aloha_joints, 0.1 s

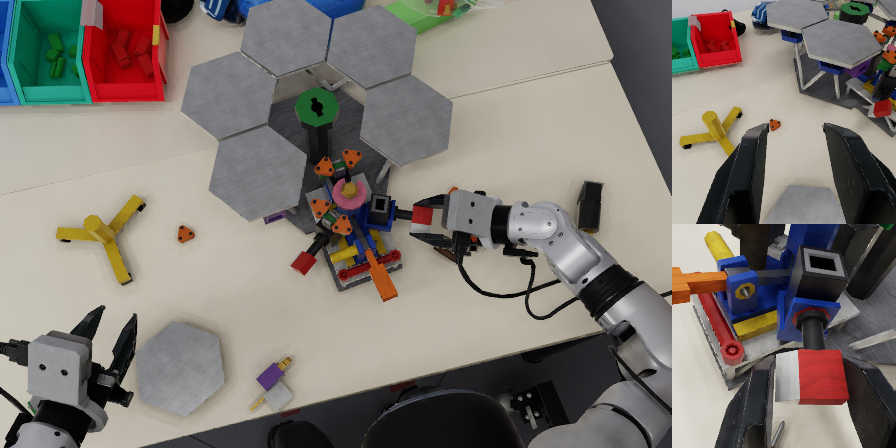R joints -40 -61 39 8 40 4 42, 333 -99 82, 39 78 -48, 92 -35 18, 34. L joints 39 76 70 -20 -80 41 -35, 252 265 234, 83 -41 -38, -44 -90 0, 32. Camera 83 70 929, 30 -7 -95, -22 -98 0
[0.688, 1.331, 1.217, -0.355, -1.394, 0.723, -0.604, 0.39, -0.702, -1.071, 0.687, 0.142, 0.700, 0.069, 0.728, 0.42]

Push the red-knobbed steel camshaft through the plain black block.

[0.688, 1.331, 1.217, -0.355, -1.394, 0.723, -0.604, 0.37, -0.711, -1.063, 0.693, 0.140, 0.688, 0.077, 0.722, 0.00]
